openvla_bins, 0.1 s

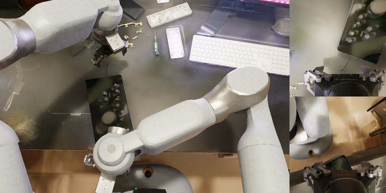R -134 241 805, -23 37 90, -95 -30 -12, 102. L -129 -137 931, -3 33 94, -85 49 -20, 102. Camera 962, -1 -29 -96

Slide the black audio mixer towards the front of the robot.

126 128 128 128 128 128 255 128 128 128 128 128 128 255
